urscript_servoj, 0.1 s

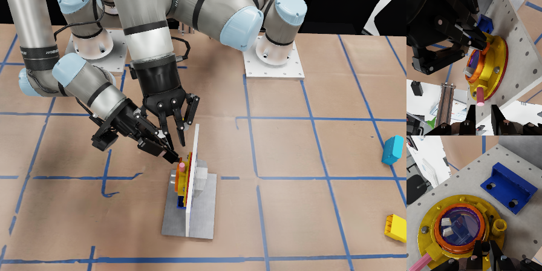R joints 92 -67 123 -198 -43 98, 579 -25 224, 51 75 -42, -70 7 -71, 11. L joints -123 -109 -84 -51 121 133, 597 -12 336, 58 23 -78, -35 94 1, 19. Camera 850 11 814, -49 6 -87, 2 100 6
servoj([1.6007, -1.1739, 2.1541, -3.4577, -0.7447, 1.7021]) # right
rq_move(223) # right
servoj([-2.1544, -1.9102, -1.4725, -0.8906, 2.1154, 2.3245]) # left
rq_move(199) # left

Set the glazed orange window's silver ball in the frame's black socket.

rq_move(255) # right
servoj([-2.1578, -1.9029, -1.4655, -0.8985, 2.1163, 2.3212]) # left
rq_move(201) # left
